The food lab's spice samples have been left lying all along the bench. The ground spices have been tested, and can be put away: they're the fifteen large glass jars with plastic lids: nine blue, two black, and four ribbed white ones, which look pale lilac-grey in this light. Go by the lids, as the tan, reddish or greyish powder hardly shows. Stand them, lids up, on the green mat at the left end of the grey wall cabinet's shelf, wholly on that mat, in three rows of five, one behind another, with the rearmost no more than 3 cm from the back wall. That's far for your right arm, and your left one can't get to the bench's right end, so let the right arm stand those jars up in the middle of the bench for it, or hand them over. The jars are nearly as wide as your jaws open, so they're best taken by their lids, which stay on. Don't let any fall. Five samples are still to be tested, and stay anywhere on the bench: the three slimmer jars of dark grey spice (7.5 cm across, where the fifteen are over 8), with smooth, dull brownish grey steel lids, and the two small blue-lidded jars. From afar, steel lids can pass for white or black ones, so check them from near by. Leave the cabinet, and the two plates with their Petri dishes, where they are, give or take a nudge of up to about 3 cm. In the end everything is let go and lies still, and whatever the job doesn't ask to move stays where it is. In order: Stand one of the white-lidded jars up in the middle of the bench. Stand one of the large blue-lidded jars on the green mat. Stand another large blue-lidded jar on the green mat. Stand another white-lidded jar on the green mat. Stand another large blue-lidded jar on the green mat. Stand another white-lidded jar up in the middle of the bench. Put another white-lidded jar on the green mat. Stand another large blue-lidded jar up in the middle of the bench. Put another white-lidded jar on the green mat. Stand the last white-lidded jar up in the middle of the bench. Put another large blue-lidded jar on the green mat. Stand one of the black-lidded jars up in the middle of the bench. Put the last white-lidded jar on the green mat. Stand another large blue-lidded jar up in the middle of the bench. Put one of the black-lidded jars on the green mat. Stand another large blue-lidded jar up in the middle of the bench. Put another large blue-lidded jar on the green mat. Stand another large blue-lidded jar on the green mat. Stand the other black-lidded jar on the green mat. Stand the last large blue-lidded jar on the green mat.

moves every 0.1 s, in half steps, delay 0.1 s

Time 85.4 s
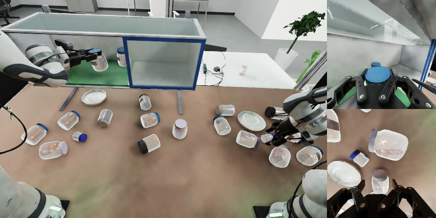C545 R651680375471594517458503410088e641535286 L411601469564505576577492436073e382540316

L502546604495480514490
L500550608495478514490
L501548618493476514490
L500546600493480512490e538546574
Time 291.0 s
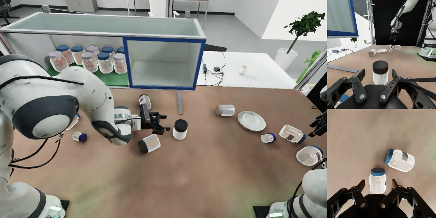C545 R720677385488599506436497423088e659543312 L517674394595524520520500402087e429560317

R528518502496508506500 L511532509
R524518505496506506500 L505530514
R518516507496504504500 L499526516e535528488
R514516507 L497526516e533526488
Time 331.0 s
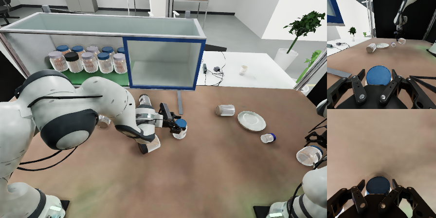C545 R727701364481596481547492412088e665555331 L539681400590537522524500403087e438570319

L496498494
L496500494
L496500494
L498500496
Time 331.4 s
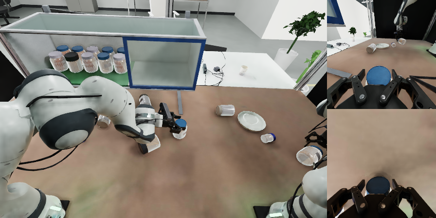C545 R727701363481596481547492412088e665555331 L539681400590537522524500403087e437570319

hold
hold
hold
hold
R500498500500500500474 L502500498502502500474
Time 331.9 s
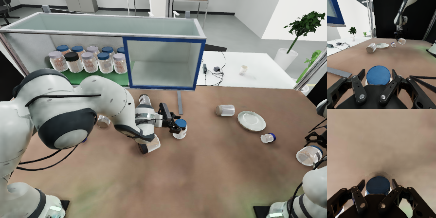C545 R727701363480596481547492412088e665555331 L538680400590537522524499403087e437570319

R500498500500500500474 L502500498502502500474
R500498500500500500476 L502500500502502500475
R500500500500500500494 L500500500502502500491
R500500498500500500494 L500500500502502500493
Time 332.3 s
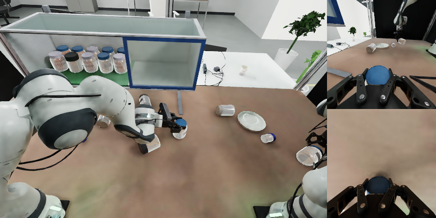C545 R727701364480596481547492412069e665555331 L539680400590537522524499403069e437570319

R500500498500500500494 L500500500502502500493
L500500500502502500493
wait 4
R500500498500500500488 L500500502500500500487
hold
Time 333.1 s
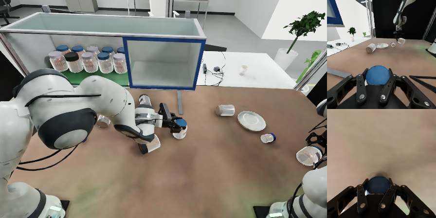C545 R727701364480596481547492412069e665555331 L539680399590537521523500403069e437570319

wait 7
R498490500 L498490502
R498478500500500498490 L496482502
R494456502502498492490 L484462505498498498490
R490434505505498486490 L472444508496496496490
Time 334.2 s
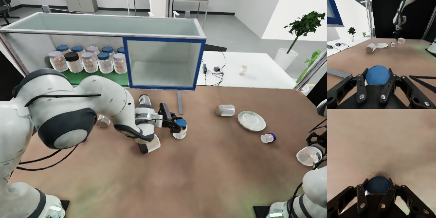C545 R727700363481596482546492412069e663554329 L538680399590538521522501402069e436569319

R480416507509496475490 L451420511492492496490
R472408508514494465490 L433402512488490495490
R462416508516494463490 L421398512486490493490
R456428508520494465490 L414402511486488493490
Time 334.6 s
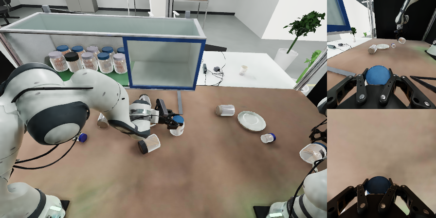C545 R727689364498599485548488413069e658546319 L529670403590537522525497403069e430562318

R456438508520494467490 L414410507486488493490
R462448510520494469490 L416418505486488493490
R467452514521494473490 L418422505483490491490
R469454518521494473490 L418422507483490491490
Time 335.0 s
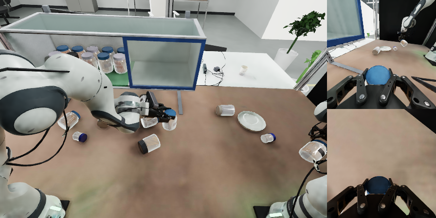C545 R723683364515599491548485414069e656540305 L517661405590537524529492405069e420553316

R477462517517496481490 L442438503488492493490
R477464521517496483490 L442436505489490491490
R477462523517494481490 L440432505489490491490
R477460525517494477490 L430428508487490491490
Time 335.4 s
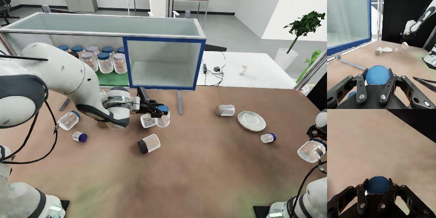C545 R720681364523597496549485414069e656538296 L508656406589537526532488406069e413549315

R481466523515496485490 L446436507490490493490
R473462524517494485490 L440432509491490490490
R471458526519492481490 L436430508492488492490
R463456528521490477490 L424426510490486493490
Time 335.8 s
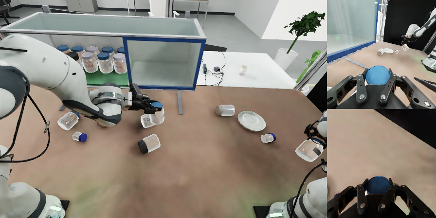C545 R717678366532595501550484415069e656537290 L499651407589536528535484408069e406544313

R469462524517492483490 L442436509492488494490
R457458524519490483490 L436430510492486492490
R447454527519488481490 L432430510492486492490
R436452530521486477490 L423426512492484494490
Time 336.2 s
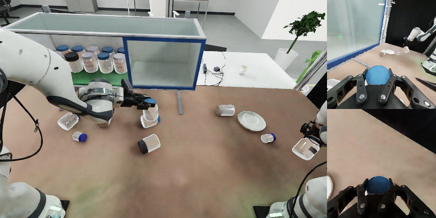C545 R710676368540591508553485416069e655536285 L490645409588536531539481410069e398541310

R449458525517490483490 L441436511494486494490
R445458523517490483490 L439432511494486494490
R439456525517488483490 L436430510494484494490
R427454528519486481490 L427428512492482494490
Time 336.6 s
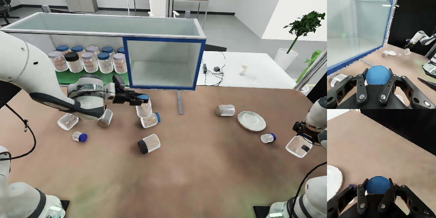C545 R700673371545588516556486419069e653536279 L480639410586537534544479413069e389538306

R441458523517488483490 L439434511494484494490
R435460526517488485490 L434430510496484492490
R429460528517486487490 L430428510496484492490
R418460535517484487490 L421426512494482494490
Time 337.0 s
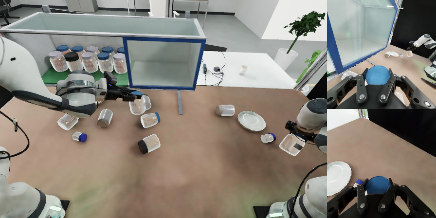C545 R690671373548585523560487421069e652536275 L471634411584537539549477416069e381537302

R434464530515488487490 L437432512496484492490
R430464530515488489490 L433430512496482492490
R426464532515486489490 L431430512498482492490
R416464537516484491490 L421428514496480494490
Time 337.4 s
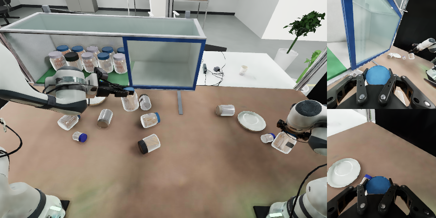C545 R679670376549582529565488425069e651536273 L461629413582538544554476420069e373536298

R432466532516488491490 L437434512498484494490
R430468530516488491490 L433430512500482492490e443504447
R424468530516488493490 L427430514500480492490e445506445
R412468533518484493490 L417428517500478492490
